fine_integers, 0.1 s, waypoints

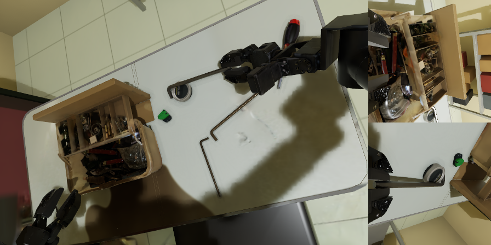R 507 -196 57, 37 79 -49, 80 -1 60, 13. L 271 324 195, 78 -24 -57, -29 -96 0, 44. Camera 230 -273 727, 22 34 -92, -23 -89 -38
50654,-19582,5708,-15109,-20696,-14685,1285,27104,32364,19474,26377,-3905,13760,4448

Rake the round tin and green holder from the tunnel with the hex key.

51330,-19471,6440,-14946,-20120,-14240,0,27123,32365,19504,26401,-3888,13752,4638
